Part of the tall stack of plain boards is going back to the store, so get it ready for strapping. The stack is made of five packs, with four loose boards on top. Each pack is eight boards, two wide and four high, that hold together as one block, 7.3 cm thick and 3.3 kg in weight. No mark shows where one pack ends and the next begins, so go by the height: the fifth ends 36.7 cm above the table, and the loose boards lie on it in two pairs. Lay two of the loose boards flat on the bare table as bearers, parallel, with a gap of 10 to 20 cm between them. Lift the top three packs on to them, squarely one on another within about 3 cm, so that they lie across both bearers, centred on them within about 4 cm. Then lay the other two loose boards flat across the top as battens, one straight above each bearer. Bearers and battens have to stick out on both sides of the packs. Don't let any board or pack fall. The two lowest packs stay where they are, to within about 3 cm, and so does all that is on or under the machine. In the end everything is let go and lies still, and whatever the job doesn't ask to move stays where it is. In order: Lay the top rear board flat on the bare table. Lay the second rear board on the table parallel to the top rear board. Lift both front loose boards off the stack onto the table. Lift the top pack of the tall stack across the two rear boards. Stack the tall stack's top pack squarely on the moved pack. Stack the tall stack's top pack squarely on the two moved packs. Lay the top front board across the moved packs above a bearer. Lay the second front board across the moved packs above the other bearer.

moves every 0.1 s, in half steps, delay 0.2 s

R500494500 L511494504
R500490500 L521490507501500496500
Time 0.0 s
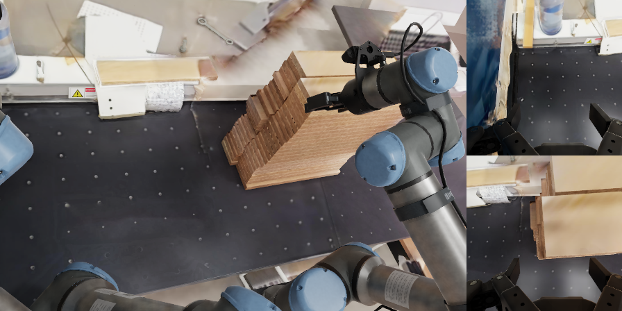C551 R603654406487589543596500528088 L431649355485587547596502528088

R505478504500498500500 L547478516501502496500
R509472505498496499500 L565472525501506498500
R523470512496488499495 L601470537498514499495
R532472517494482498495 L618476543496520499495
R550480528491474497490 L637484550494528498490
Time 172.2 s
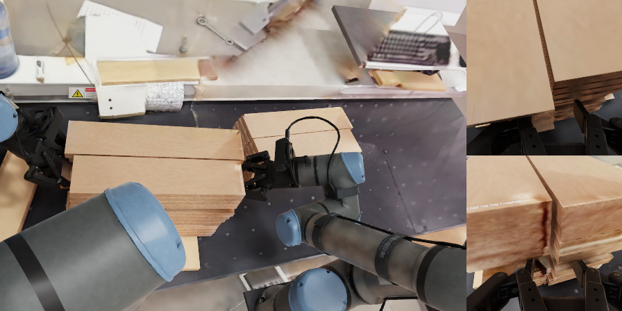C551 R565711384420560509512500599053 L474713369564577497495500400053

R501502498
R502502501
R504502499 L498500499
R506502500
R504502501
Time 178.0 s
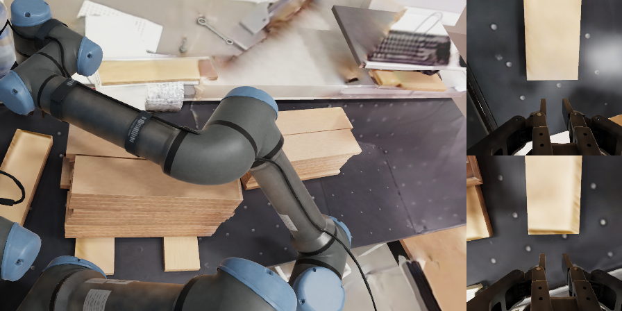C551 R439736421500600494400500503024 L437736319500600506600500497023

R500512500 L500510500
hold
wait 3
R498506499502498501500 L501506498497498501500
R496510499 L501512498
R497524497 L502528501
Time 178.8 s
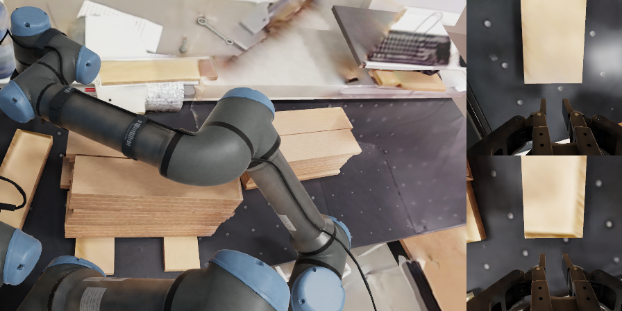C551 R439739421500600494400500503024 L437738319500600506600500497023

R498532495 L501536503
R499540491 L502542507
R499538489 L501538509
R500526487 L501526511
R500516487 L502514511
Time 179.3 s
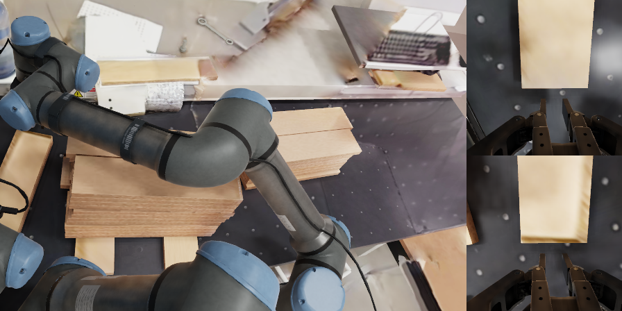C551 R439746420500600495400500502024 L437745320500600505600501498023

R498504487 L502504511
R498498487 L500502513
R496496486 L499498510
R496496486 L497498509502500501500
R495494490 L498496506
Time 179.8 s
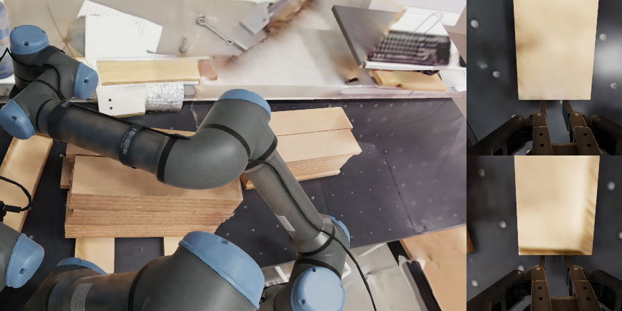C551 R439749417500600494400501502024 L437747323500600505600500498023

R497492490 L498496506
R497486490 L501490504
R497482490 L499484504
R494472492 L498474506
R494466492 L498468506
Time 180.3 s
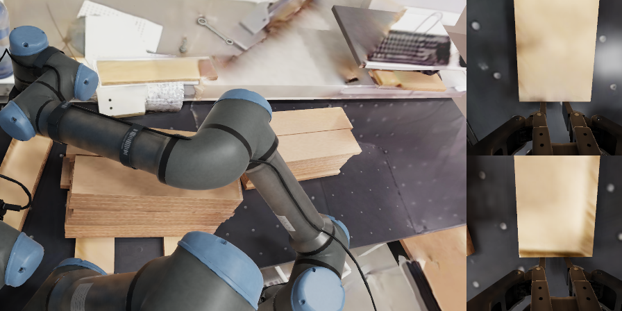C551 R439747417500600495400501502024 L437746323500600505600500498023

R494466492 L498470506
R497474490 L499476504
R494484492 L498486506
R494490492 L498492506
R494494492 L498496506
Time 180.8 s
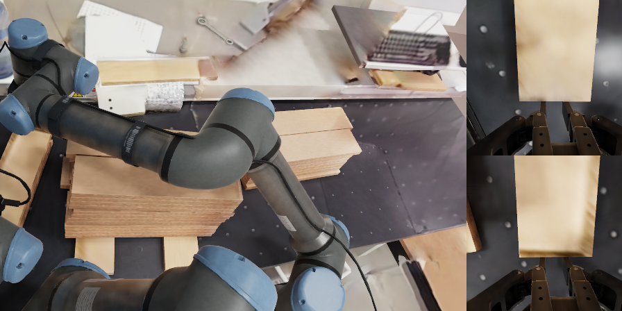C551 R439742417500600495400500502024 L437741323500600505600500498023

R497496490 L499498504
R497496490 L499498504
R497496490 L499498504
R497496490 L501498504
R497496490 L501498504
R501488492497498501500 L506490506
R505480491 L513480506
R509452493497494501500 L523454508502496501500
R508434494498494499500 L526434509502494501500
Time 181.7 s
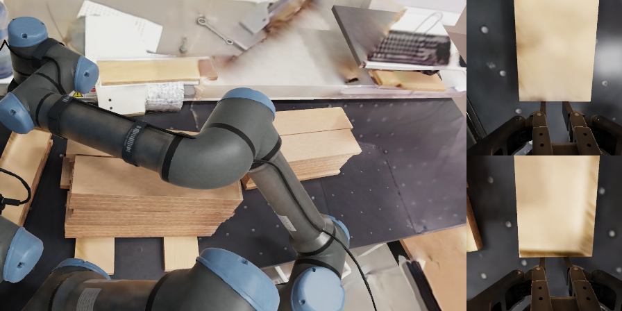C551 R440741417500600495400500502024 L438740323500600505600500498023

R501398496498490499500 L530400512504490501500
R495380496498490499500 L530380512504490501500
R493358495499488502500 L531360513504488501500
R495354496499488502500 L535356514502488501500
R503352497497486501500 L543354517502488501500
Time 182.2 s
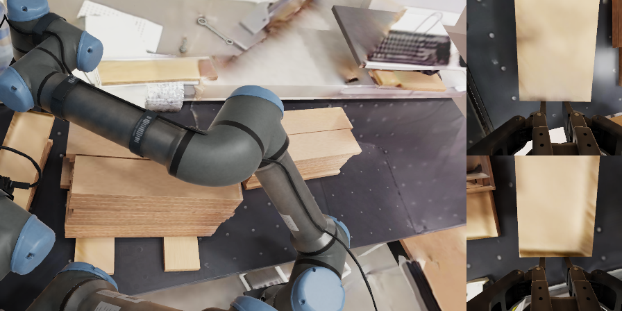C551 R440720418501600495400501495024 L445719324499600505600500505023

R510354497498486499500 L549356517502488501500
R533374497498488499500 L566368517502490501500
R550384496498492499500 L579380517504492501500
R583412499 L599408520
R601426501 L610428519
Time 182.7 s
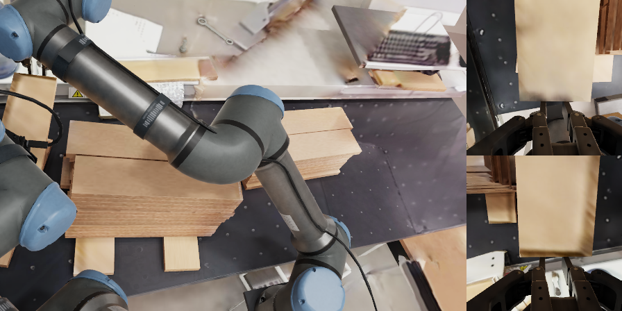C551 R445690420501600496401500487024 L458689326499600504599500513023

R625456501 L621458519
R631468501 L625472518
R639488502497502501500 L628490517502502501500
R641494502 L629494519
R643500503 L631502518502504501500
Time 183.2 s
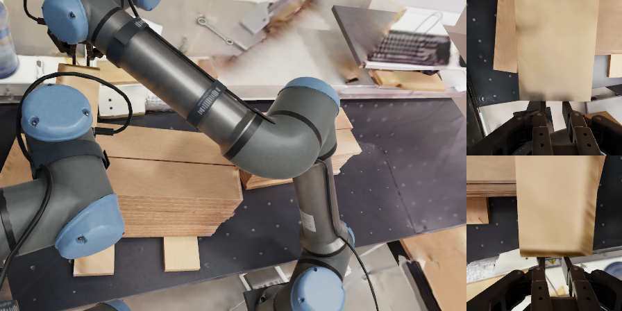C551 R472680423501600495401500487024 L485679329499600505599500513023

R643500503498502499500 L633502519
R643502503 L638502518
R641500502 L641500519
R639502502497496501500 L646500519504496499500
R635502500 L648502520504494499500
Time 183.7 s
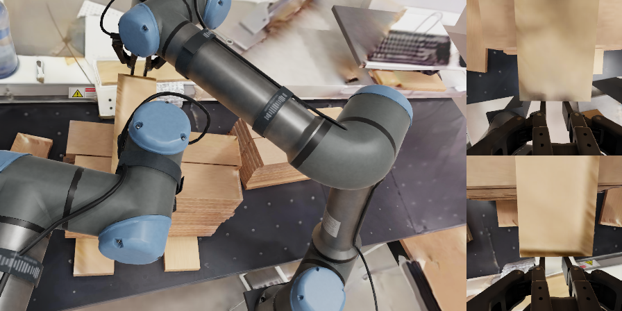C551 R504681425501600495401501488024 L515681331499600504599501511023

R621512500497494501500 L634510517504494499500
R606520499 L619520516502494501500
R575532496498496499500 L583530516
R554536496 L561534515
R525534494 L528530512
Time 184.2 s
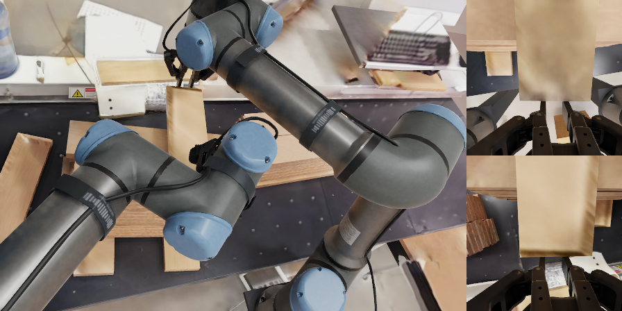C551 R530685427501600495401500485024 L544685333499600504599500515023

R515530493 L516526510
R505520493 L503518510
R505516493498498499500 L504514508
R502512494 L499510508
R502512494 L500510506
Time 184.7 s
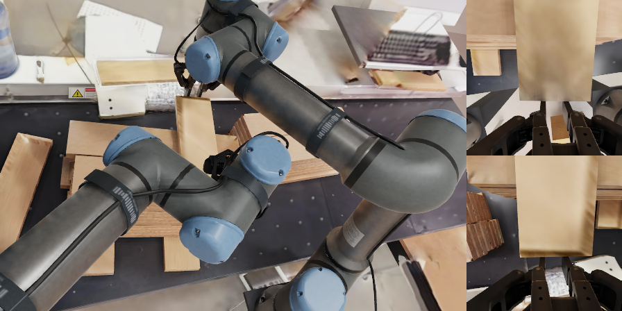C551 R534691427501600495401500485024 L549691334499600504599500515023

R502508494 L498506506
R502504494 L498502506
R502502494 L498498506
R499500496 L498498506
R499500496 L498498506
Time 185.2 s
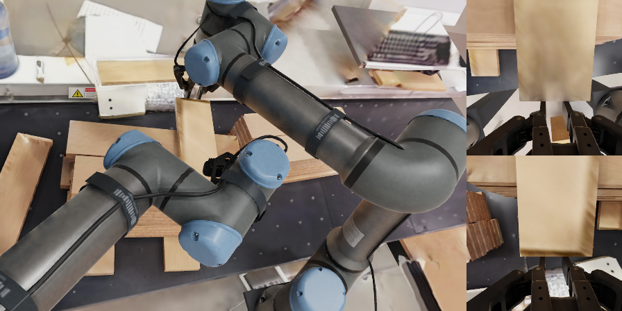C551 R534692427501600495401501484024 L549692334499600505599500515023

R499500496 L498498506
R499500496 L498498506
R500500494 L498498506
R500500494 L498498506
R502500494 L498498506
R499500504 L499498497
R499498510499500502500 L499500489500498500500
R497488516 L499490485
R497478516 L500480483
R485470514 L484468484500504500500
R475472512 L470464483
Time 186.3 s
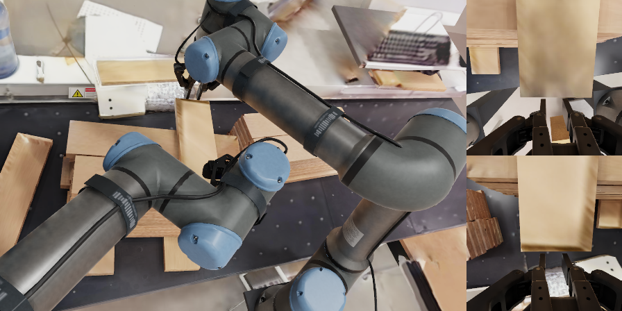C551 R533691429501600495401500484024 L549691332499600505599500516023

R454490505500502500500 L436480488500508500500
R441510499 L413498495500510500500
R420538487498504499500 L383526502500514500500
R408550485496504499500 L368538503500514500500
R390560481496506499500 L358548500500510500500
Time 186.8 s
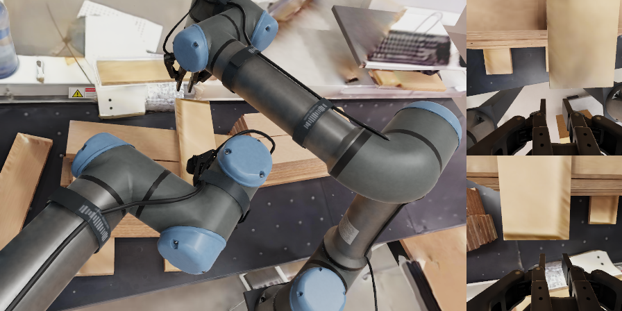C551 R524690430501600495401500485024 L534688330499600505600500510023

R384558485496506501500 L355548496500508500500
R376556486497506501500 L359552491
R375552488497506501500 L360554488
R374550484 L367558488
R378550481498506499500 L369560488500498500500
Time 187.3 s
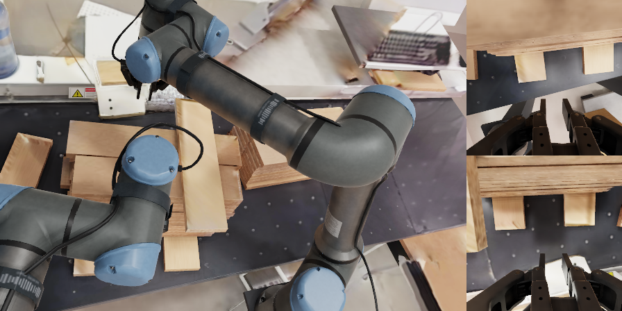C551 R498703427501600492401500489024 L502699329499600505600501504023

R380552473 L372566491
R381554471500506500500 L369568493500496500500
R383560472502506501500 L370572491
R382562474502508501500 L371574487
R385568483502508501500 L374576479500502500500
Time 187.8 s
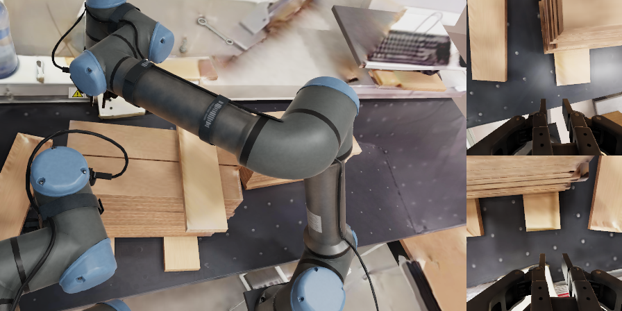C551 R471715421501600491400500493024 L473714327499600504600501506023

R387570490502508501500 L373578475500506500500
R395576504504508499500 L380578469501508498500
R400578508504508499500 L387578465501510498500
R425574510504506499500 L414572472501508498500
R443570506502506501500 L437568480500508500500
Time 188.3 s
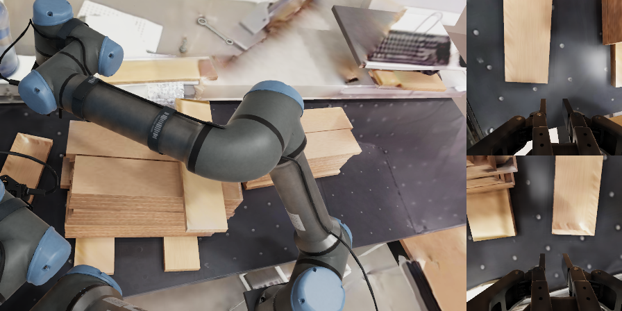C551 R447731420501600494400500499024 L445731321500600505600500502023

R470552502 L468550493
R484538499 L484536497
R495516496 L497516501
R497506497 L500508500
hold
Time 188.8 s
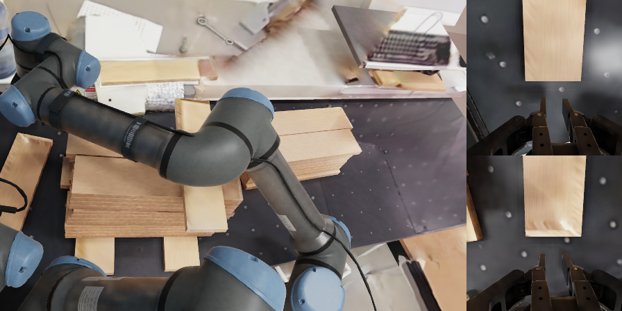C551 R439742421500600495400500502024 L437742319500600505600500498023

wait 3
R498506499 L502508501
R498512499 L501514503
R499528497 L501528504
R501538496 L501536504
R502544494 L500540506
R501540492 L499536508
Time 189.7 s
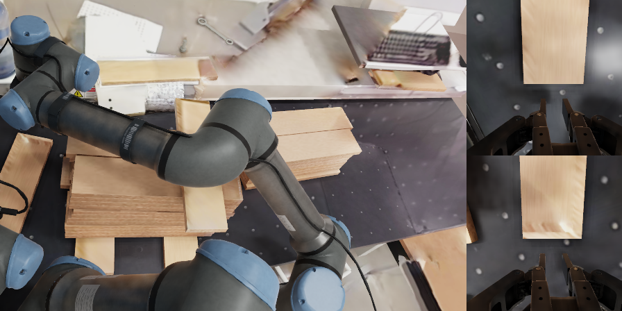C551 R439746420500600495400500502024 L437746319500600505600500498023

R500528487 L500524513
R499516485 L502516513
R500504487 L501504515
R499498489 L498500512
R498496489 L498498512
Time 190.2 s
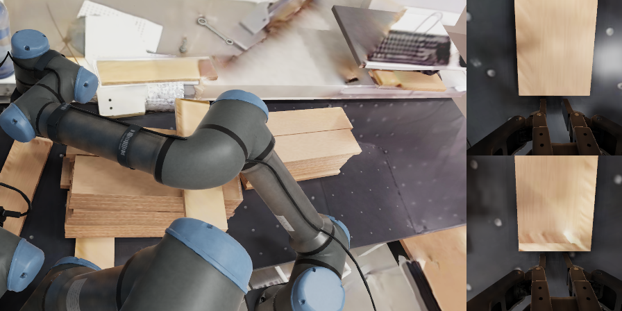C551 R439752418500600495400500502024 L437751322500600505600500498023

R496498486 L497498509502500501500
R497496490 L497496508
R499494491 L496494505
R497488490 L498488506
R497482490 L498484506
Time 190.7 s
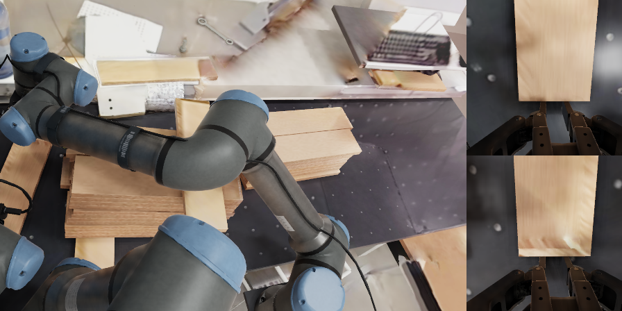C551 R439752417500600495400500502024 L437751323500600505600500498023

R496474492 L496474505
R496466492 L495468507
R494466492 L495468507
R496472492 L498474506
R497484490 L498486506
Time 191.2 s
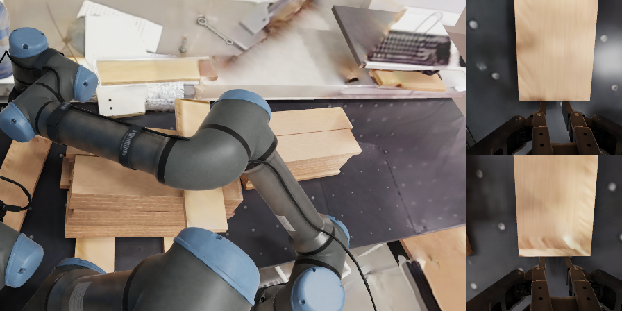C551 R439748417500600495400500502024 L437747323500600505600500498023

R497490490 L498492506
R497494490 L496496505
R497496490 L496496505
R497496490 L496496505
R496496492 L498496506
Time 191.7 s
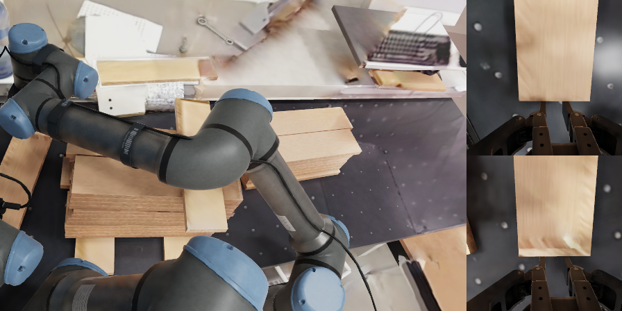C551 R439746417500600495400500502024 L437745323500600505600500498023

R496496492 L498496506
R496496492 L498496506
R497498490 L498498506
R497498490 L498498506
R499490491 L502488507
R503482491497498501500 L506480506
R506456494497496501500 L513456511502498501500
R507438498497494501500 L519438513504496501500
R504406501498492499500 L525406519504494501500
R503388503498490499500 L531388519504492501500
R501366503498488499500 L533366520502490501500
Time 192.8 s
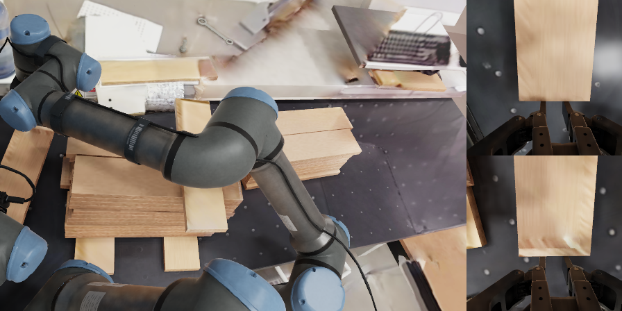C551 R440737418500600495400500500024 L441736324500600505600500500023

R501362498497488501500 L535360516502488501500
R500358494497488501500 L534356512501490503500
R503358491497490501500 L537358509503490503500
R512362485498490499500 L542364506503490503500
R520370486498490499500 L549368504504490501500
